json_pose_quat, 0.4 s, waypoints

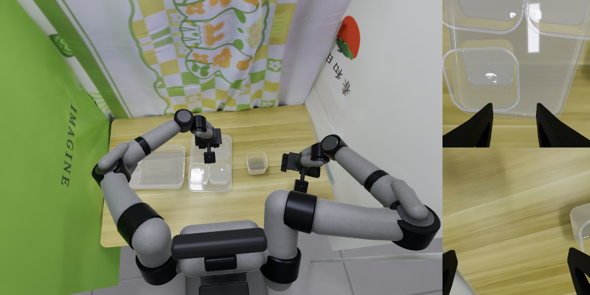R 267 -310 164, 0 0 -100, 28 96 0, 89. L 418 17 129, 1 0 -100, 0 100 0, 35. Camera -36 -10 1126, 41 -2 -91, -8 -100 -2
{"right": {"position": [0.267, -0.310, 0.164], "rotation": [0.000, -0.142, -0.990, -0.001], "gripper": 0.089}, "left": {"position": [0.418, 0.017, 0.129], "rotation": [0.003, -0.002, 1.000, 0.001], "gripper": 0.035}}

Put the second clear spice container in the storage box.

{"left": {"position": [0.431, 0.014, 0.132], "rotation": [0.002, -0.010, 1.000, 0.001], "gripper": 0.036}}
